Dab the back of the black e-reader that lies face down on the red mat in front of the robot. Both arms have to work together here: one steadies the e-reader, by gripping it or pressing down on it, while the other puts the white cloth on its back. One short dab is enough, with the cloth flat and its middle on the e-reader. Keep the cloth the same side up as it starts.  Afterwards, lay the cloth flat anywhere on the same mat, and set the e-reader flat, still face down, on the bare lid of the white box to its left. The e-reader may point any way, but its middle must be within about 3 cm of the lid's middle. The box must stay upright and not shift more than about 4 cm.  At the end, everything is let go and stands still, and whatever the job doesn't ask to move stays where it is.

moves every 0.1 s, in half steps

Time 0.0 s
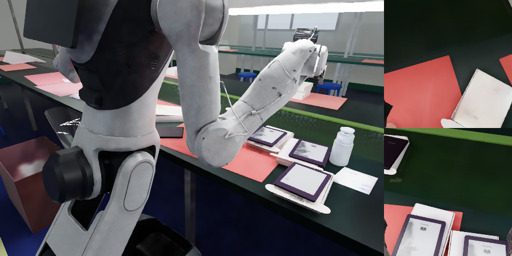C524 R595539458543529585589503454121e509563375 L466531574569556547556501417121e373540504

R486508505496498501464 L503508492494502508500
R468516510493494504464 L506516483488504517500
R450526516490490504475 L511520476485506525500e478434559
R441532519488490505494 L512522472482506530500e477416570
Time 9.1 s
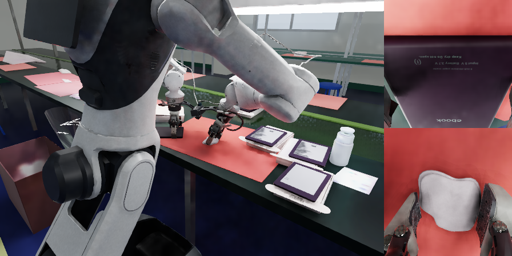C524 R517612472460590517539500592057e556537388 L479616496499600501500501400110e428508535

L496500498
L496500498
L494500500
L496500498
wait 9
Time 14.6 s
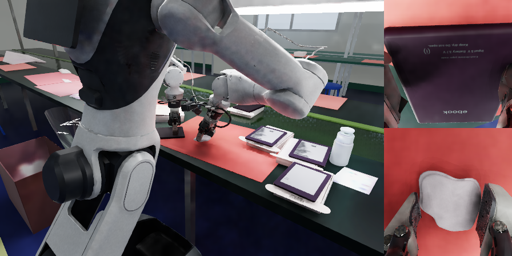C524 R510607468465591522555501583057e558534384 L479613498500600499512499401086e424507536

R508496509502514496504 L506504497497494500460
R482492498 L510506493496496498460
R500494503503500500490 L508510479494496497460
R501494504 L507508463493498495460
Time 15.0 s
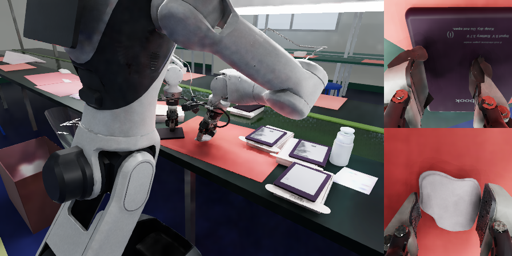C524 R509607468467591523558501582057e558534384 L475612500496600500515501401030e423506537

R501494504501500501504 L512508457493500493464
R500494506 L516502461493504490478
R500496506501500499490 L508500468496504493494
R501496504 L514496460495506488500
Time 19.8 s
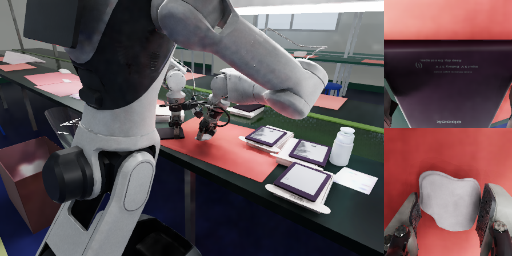C524 R509606469466591523558501582056e558534384 L480616494499600501515501401110e427511534

R500500500500500500504 L500502497
L500502497
R500500500500500500490 L500502497
L500502497
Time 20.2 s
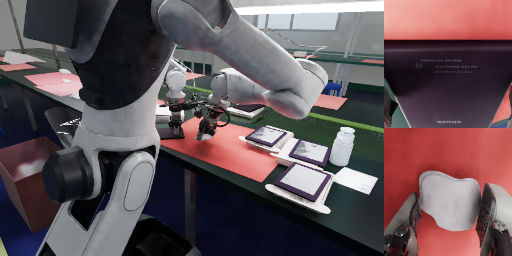C524 R509606469466591523558501582056e558534384 L480616494499600501515501401110e428511534

R500500500500500500504 L500502497
L500502497
R500500500500500500490 L500502497
L500502497
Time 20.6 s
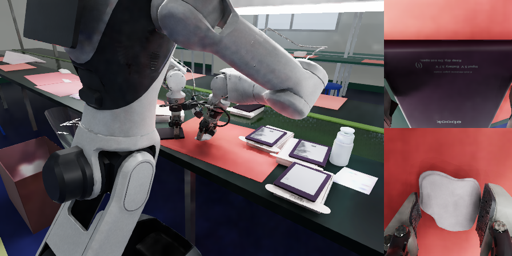C524 R509606469466591523558501582056e558534384 L480616494499600501515501401110e428511534

R500500500500500500504 L500502497
L501500499
R500500500500500500490 L503498500500498500490
L510498510500492500490
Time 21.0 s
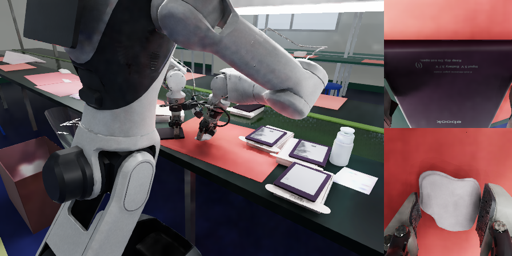C524 R509606469466591523558501582056e558534384 L481616494499600501516501401110e428511534

R500500500500500500504 L515500519500488500490
L521500532501484499504
R500500500500500500490 L527502543501482499500
R487498495501510501490 L530502554503478497500
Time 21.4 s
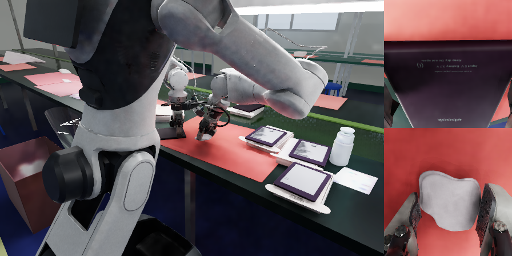C524 R509606469466591523558501582056e558534384 L482615495498600499520500402108e427511534

R500500500500500500504 L500500500500500500500
R500500500500500500500 L500500500500500500500
R505500506501506499490 L493502495
hold
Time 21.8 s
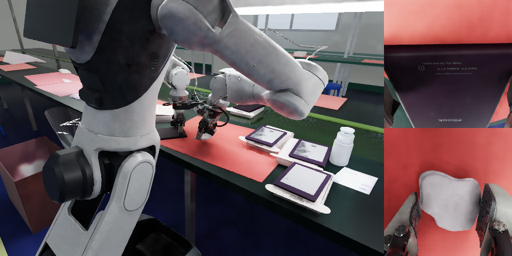C524 R509606469467591525560500580056e558534383 L484615497498600498524499403107e427511534

R499500499500500500504 L497502500
L497502500
L497502500
R500500500500500500490 L497502500
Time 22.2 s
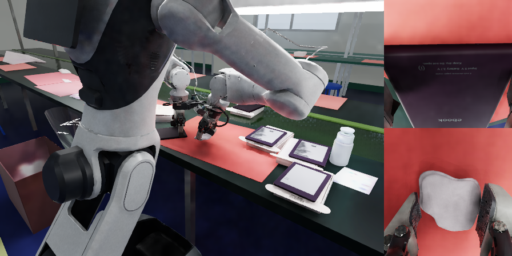C524 R509606469467591525560500580056e558534383 L484615497498600498524499403107e427511534

L497502500
R500500500500500500504 L497502500
L497502500
L497502500
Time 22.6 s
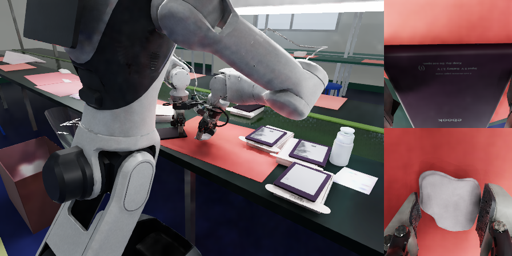C524 R509606469467591525560500580056e558534383 L484615497498600498524499403107e427511534

R500500500500500500490 L497500500499500501514
L497498500499500501514
R500500500500500500504 L499484501503498500511
L501472504
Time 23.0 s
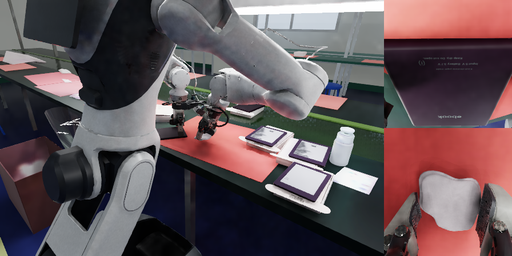C524 R509606469467591525560500580056e558534383 L482614496497600498525499403119e427511534

L501464513503496497500
R500500500500500500490 L502464523503492497500
L504476516
R500500500500500500504 L505488506
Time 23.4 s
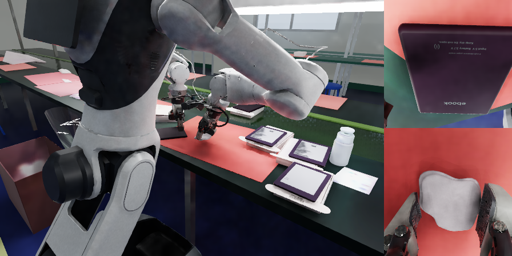C524 R509606469467591525560500580056e558534383 L482610499498600500528500404120e425508536

L504494502
L504496502
R500500500500500500490 L504496502
L504496502
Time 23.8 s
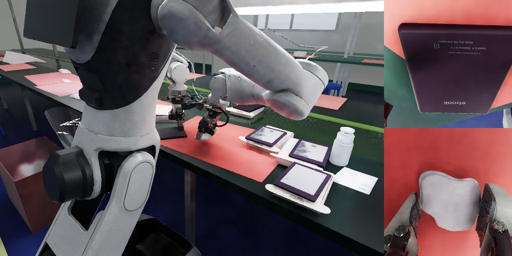C524 R509606469467591525560500580056e558534383 L482609499498600500528500404120e425508536

R500500500500500500504 L504496502
L503496500
hold
R500500500500500500490
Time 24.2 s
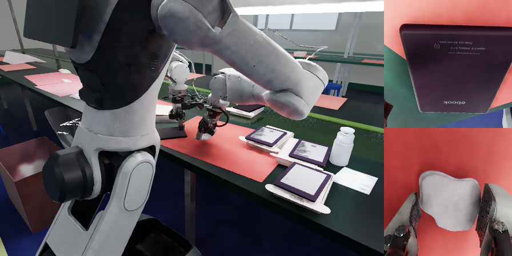C524 R509606469467591525560500580056e558534383 L482609499498600500528500404120e425507536

hold
R500500500500500500504
L500500503500492500460
L498500504501482499460
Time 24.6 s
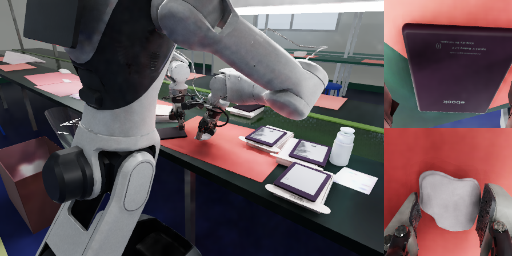C524 R509606469467591525560500580056e558534383 L483608500498600500532501405099e424508536

R500500500500500500490 L498502507501472499460
L496504504500468500460
R500500500500500500504 L497504506499466499460
L495504507499466499460
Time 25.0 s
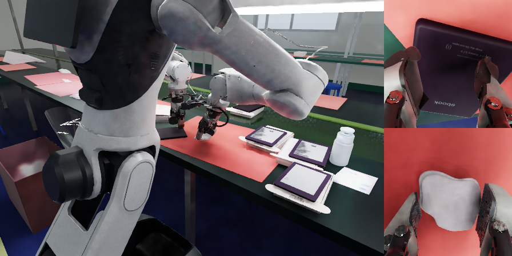C524 R509606469467591525560500580056e558534383 L482609502499600501553501415041e421510536

L495504507500466500460
R500500500500500500490 L497504506499466501467
R472500505500502500490 L498500524506466500483e542428510
R442500510499506499504 L497500530507464502500e527448505
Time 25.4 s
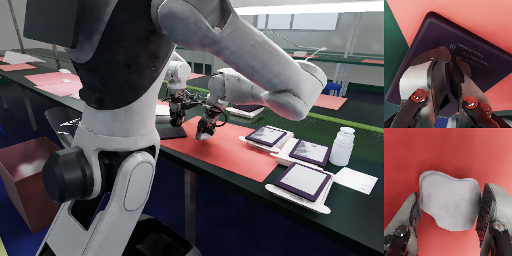C524 R506606470469592526562499578056e557535385 L482609502499600498573500432000e424503537

R419498512499504501500 L498502521506474500500
R416496512499504501500 L498502513503482500500
R422498513499504501500 L495502507500484500500
R419498515499504501500 L497508506501492499500
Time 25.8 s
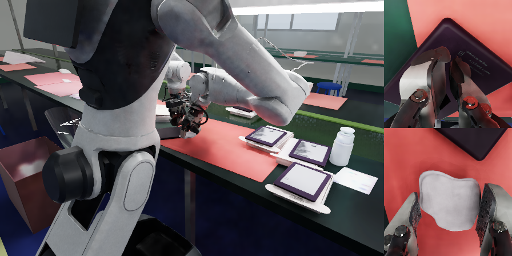C524 R491605473470592526566500575056e552542392 L482609504500600500582500442000e426500537

R424500518 L498514504e521484497
R423500520499504501500 L497520500e530480494
R432506527497504500490 L500514508
R439508532500500500504 L498508507
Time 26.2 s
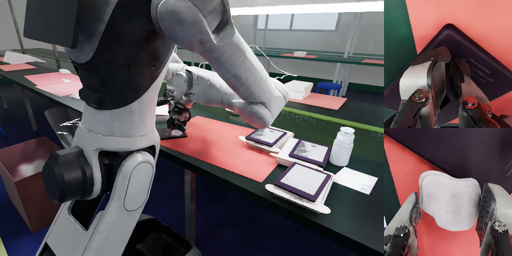C524 R479605477471592526568501573056e545547400 L481611504500600500582500442000e428498537

R453506532 L500506503
R462506524 L499506501e529474493
R478504515 L499506501e536466491
R485508511 L501502510
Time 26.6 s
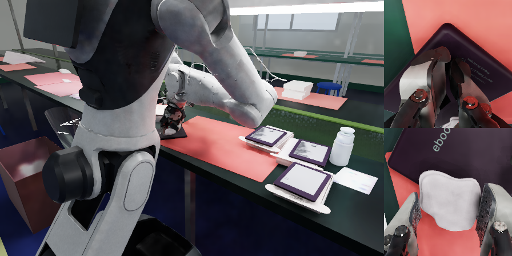C524 R471606482471592527568500573056e540549407 L481612503500600500582500442000e432494536

R487512512499500499490e496494525 L498502507
R484512512e498492527 L500502503
R488508511500500500504 L500504503e529474490
R490508510 Le534468487
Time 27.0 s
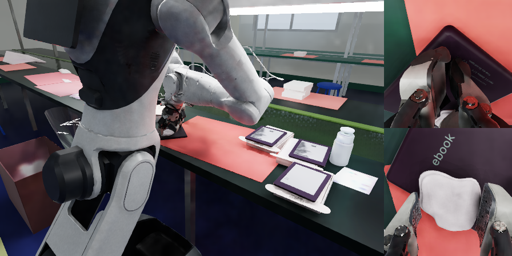C524 R469608484471592527568500573056e539549411 L481612504500600500582500443000e435492535

R494506505 L500502503
R496508501
R497512500e505492509
R497514500e505492509 Le523480490
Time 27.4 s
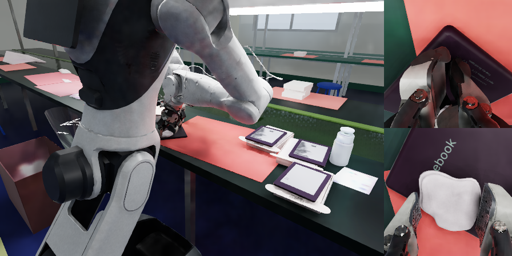C524 R468610485471592526568501573056e539548412 L481612504500600500582500443000e437490534

R501510501 Le526476487
R501506501 L500502503
R500504500499500499490
hold
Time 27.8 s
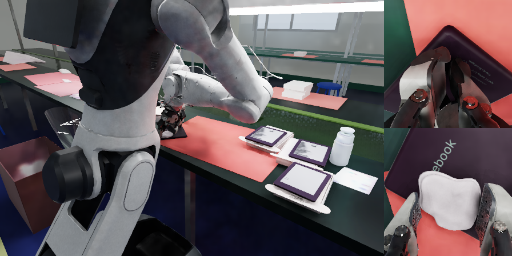C524 R468610485471592526568501573056e539548412 L481612504500600500582500443000e440487533

R500504500500500500504
hold
hold
R501504499
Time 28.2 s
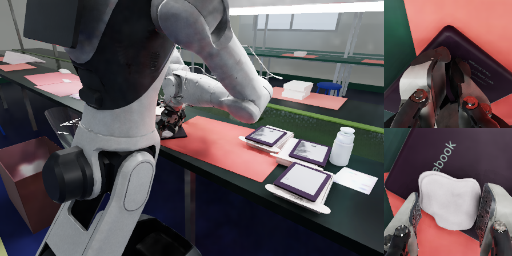C524 R468610485471592527568501573056e539548412 L481612504500600500582500443000e440487533

R501504499
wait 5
L500504503
L500504503
L500504503
L500504503e510496493
L500504503e510496493
L500504503
L500504503
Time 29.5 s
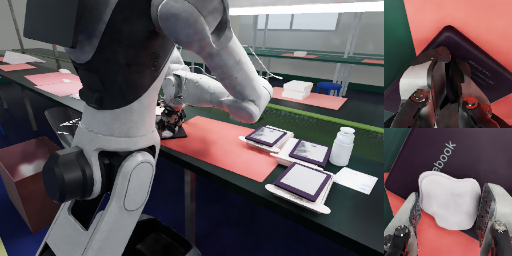C524 R468610485471592527568501573056e540548412 L481612504499600500582500442000e441486532

L500504503
L500504503
L500504503
L500504503
L500504503
L500504503
L500504503
L500504503
R515486486 L500496503501500501540
R526470476 L500486503501500501540
R541472465 L497484506501506501540
R550482459 L496486504500514500540
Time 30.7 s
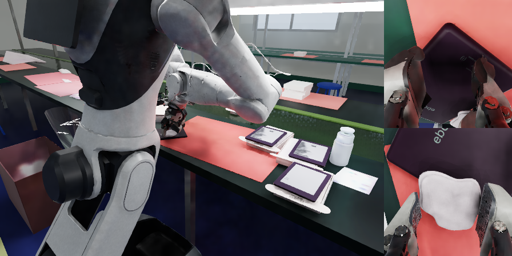C524 R474607479471592526568501573056e544546406 L481610504499600500580501440048e441484532

R553492454 L495488507500516500540
R553492454 L494490505500520500540e515472489
R556492454 L494492508500524500540e515472489
R554494455 L490492510501524501536
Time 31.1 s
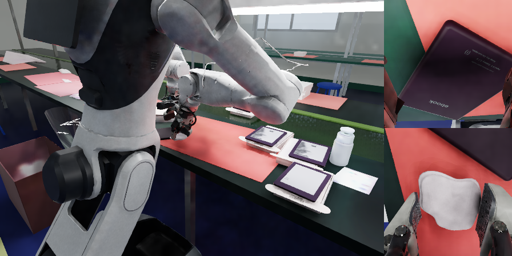C524 R484606471471592526568501573056e551542396 L481608505499600500571500430098e443479531

R558496465 L488494505501524501522
R565496473 L487496501499526501508
R567496479 L486498499499524501500
R570498484 L481500491501524501500
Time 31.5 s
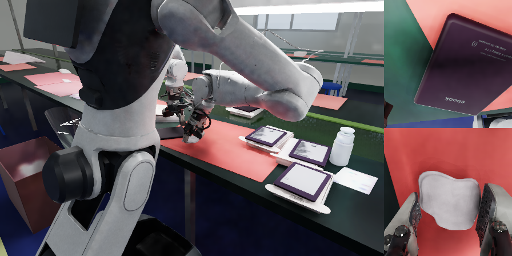C524 R497606464471592526568501573056e557535384 L478607506499600500557501418119e444476529

R570500490 L475500476501526501500
R568500494 L476500474499524501500
R541500497 L485500484500514500500e499500501
R527506500 L485500481500514500500e500502500
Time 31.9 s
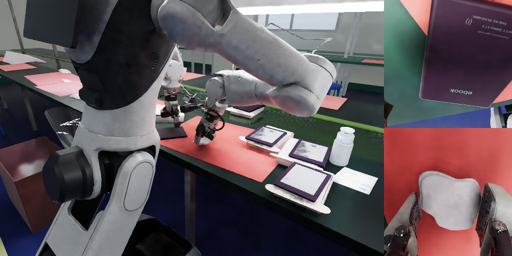C524 R508607462471592526568501573056e560530379 L475607502499600501544501410119e446475528

R518510499 L483502470499518501500
R523514498 L482502465499520501500
R516512499 L484502474500516500500
R510506499 L489502485500508500500
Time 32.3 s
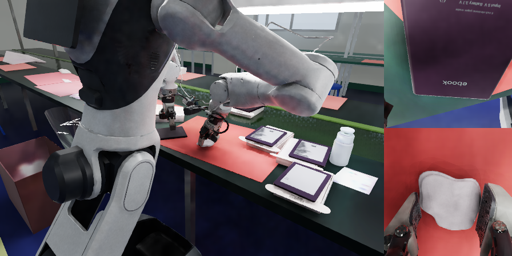C524 R511609462471592526568501573056e560530378 L472608497499600500534501406119e447475527

R501506499 L490500490500508500500
R499508499 L490500490500510500500
R499508499 L491500487500510500500
R497508500 L493500487500508500500
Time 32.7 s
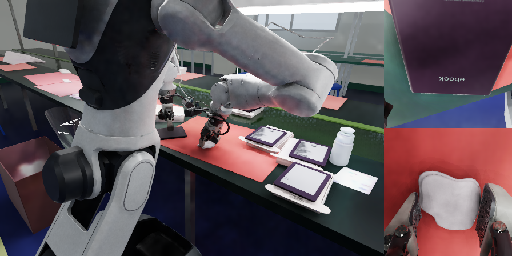C524 R512611462471592526569500573056e560530378 L471608495499600500529501404119e448474526

R496508501e493512498 L492500488501508501500
R496508501e493512498 L493500490501508501500
R496504501 L496500493500506500500e499504501
L497500497e494504505
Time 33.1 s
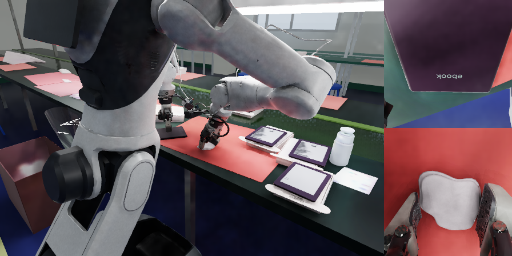C524 R512612462471592526569501573056e559531378 L470607494499600501524501403119e449474526

R497498503 L497502497
R497498503 L496502496
R497498503 L497500497
hold
